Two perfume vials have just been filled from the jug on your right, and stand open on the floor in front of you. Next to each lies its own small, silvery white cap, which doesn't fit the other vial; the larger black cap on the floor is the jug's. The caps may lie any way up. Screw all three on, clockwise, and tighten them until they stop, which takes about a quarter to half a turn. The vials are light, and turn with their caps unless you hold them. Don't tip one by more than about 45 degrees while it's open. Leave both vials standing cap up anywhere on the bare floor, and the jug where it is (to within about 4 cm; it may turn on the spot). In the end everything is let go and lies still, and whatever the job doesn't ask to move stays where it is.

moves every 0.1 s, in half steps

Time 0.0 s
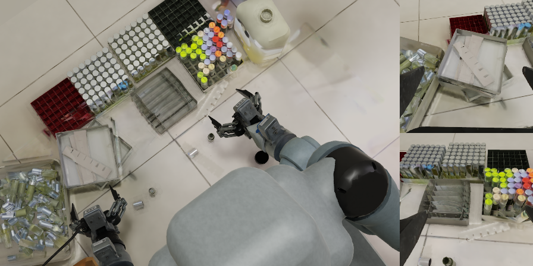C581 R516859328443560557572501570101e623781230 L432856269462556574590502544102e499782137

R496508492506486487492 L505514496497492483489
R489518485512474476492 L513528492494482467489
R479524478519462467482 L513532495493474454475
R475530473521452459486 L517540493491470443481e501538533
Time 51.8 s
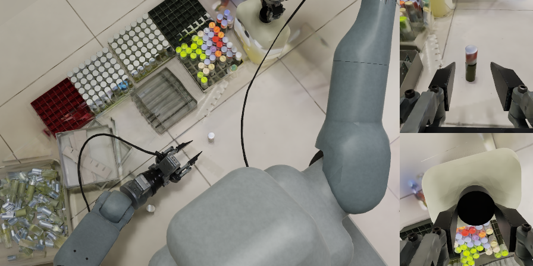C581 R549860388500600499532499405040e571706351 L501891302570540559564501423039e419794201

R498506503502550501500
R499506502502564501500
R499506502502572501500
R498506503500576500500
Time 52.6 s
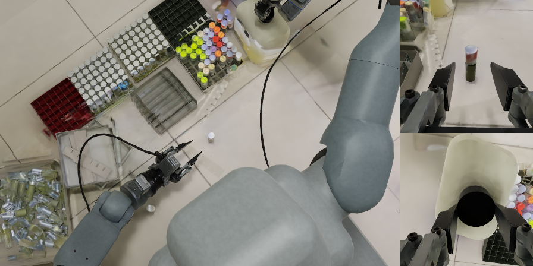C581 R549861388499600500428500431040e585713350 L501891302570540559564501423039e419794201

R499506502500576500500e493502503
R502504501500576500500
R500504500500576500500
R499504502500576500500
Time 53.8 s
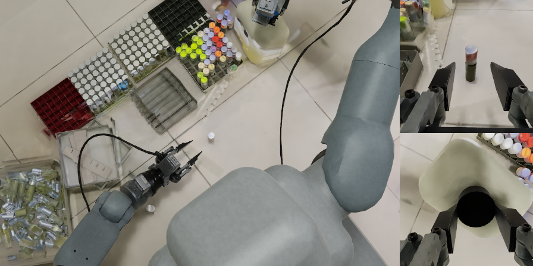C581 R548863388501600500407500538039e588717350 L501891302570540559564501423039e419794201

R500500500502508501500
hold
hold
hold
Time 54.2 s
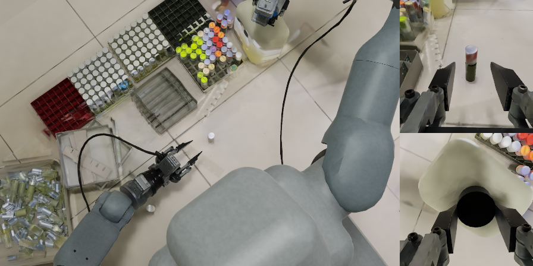C581 R548863388500600501408500540039e589717349 L501891302570540559564501423039e419794201

hold
R499500502500522500500
R500500500500544500500
R502502501500564500500
R502502501500578500500
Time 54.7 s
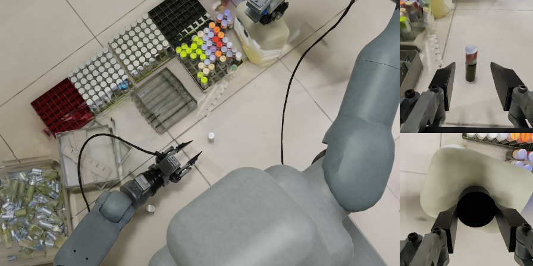C581 R548863388501600501430500571039e591719349 L501891302570540559564501423039e419794201

R499500502500570500500
R499500502500558500500e529524491
R499500502500530500500e522518493
R499500502502506501500
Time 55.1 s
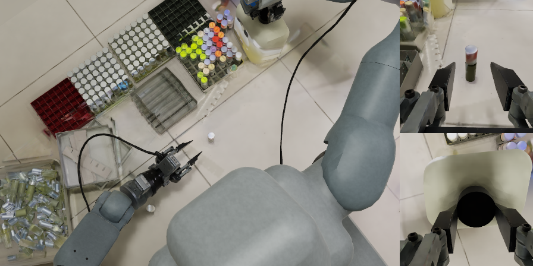C581 R548863388501600500457500590039e595722348 L501891302570540559564501423039e419794201

hold
hold
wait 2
R500500500500522500500
R500502500500544500500
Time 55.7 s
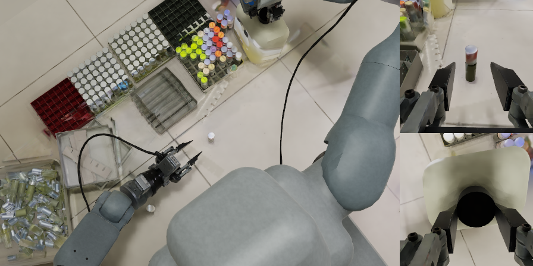C581 R548863388501600501467500594039e596723347 L501891302570540559564501423039e419794201

R500502500500564500500
R500502500500578500500
R502502501502570501500
R503500500499558502500
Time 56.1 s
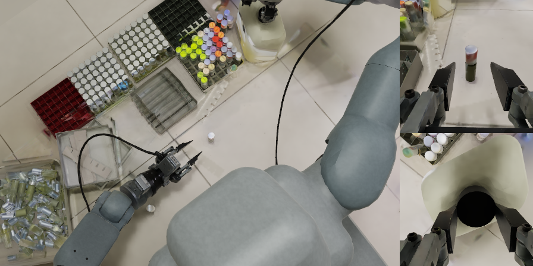C581 R548863389501600501513499599040e600726346 L501891302570540559564501423039e419794201

R501500498499530502500
R504500498498506499500e489488505
R502500497e490492503
hold
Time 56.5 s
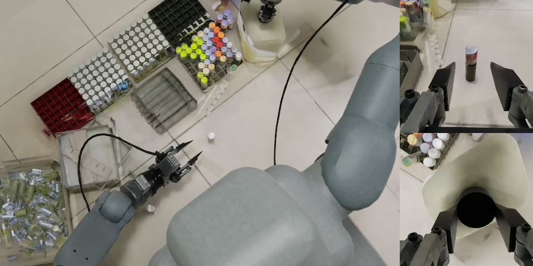C581 R548863388501600500526500597039e599725346 L501891302570540559564501423039e419794201

hold
hold
R501500498500500500521
R501500498500500500521
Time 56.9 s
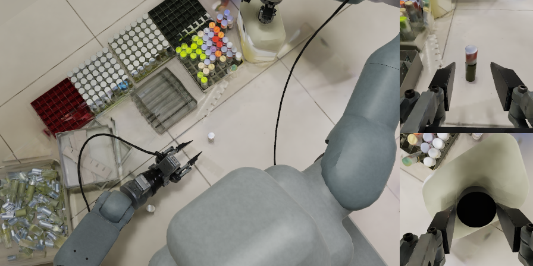C581 R548863388501600500526500596050e599724346 L501891302570540559564501423039e419794201

R501480498500500500519
R500458500500500500509e497458498
R496448502502500501508e492446497
R496450502503498500505
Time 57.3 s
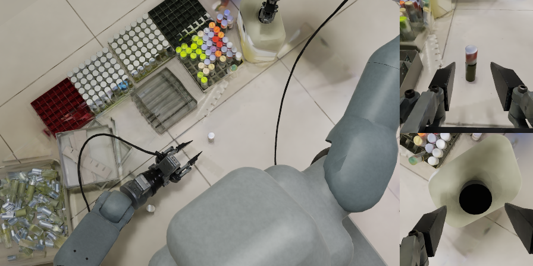C581 R549855388501600500527500596066e598718346 L501891302570540559564501423039e419794201

R499464502500498500505
R498474499e488468499
R502488501e487476501
R500496503
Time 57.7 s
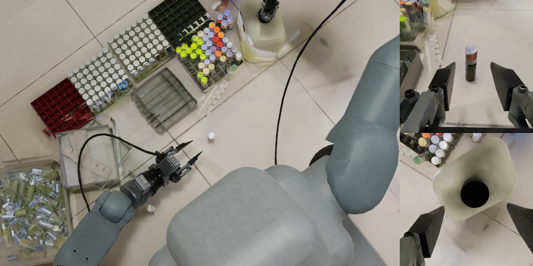C581 R548851388501600500526500596070e598713345 L501891302570540559564501423039e419794201

hold
hold
hold
hold
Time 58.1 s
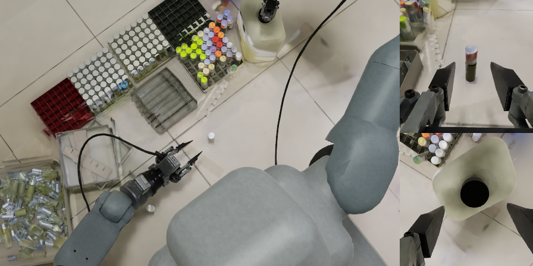C581 R549851388501600500526500596070e598713345 L501891302570540559564501423039e419794201

hold
hold
hold
hold
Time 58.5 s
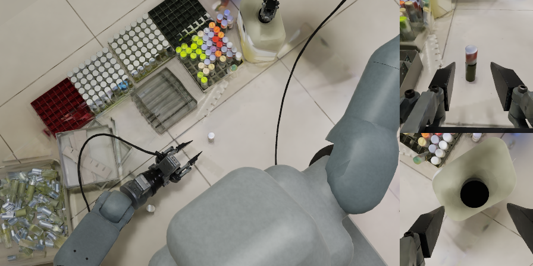C581 R548851388501600500526500596070e598713345 L501891302570540559564501423039e419794201

hold
hold
hold
hold
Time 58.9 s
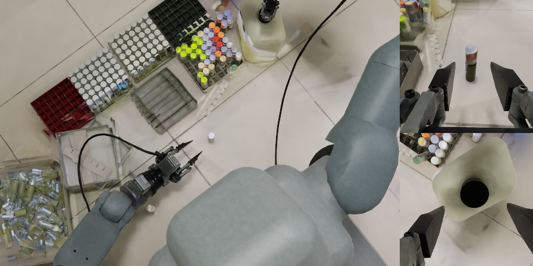C581 R548851388501600500526500596070e598713345 L501891302570540559564501423039e419794201

done
